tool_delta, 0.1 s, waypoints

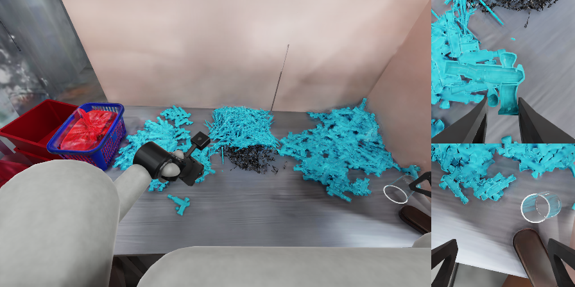R 549 464 307, -12 88 46, 97 0 25, 89. L -57 550 408, 37 82 43, 75 1 -66, 29. Base. Camera 642, 0 72 69, 100 0 0

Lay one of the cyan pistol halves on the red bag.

R499501500500500500500 L490456469511501488471 B500500500
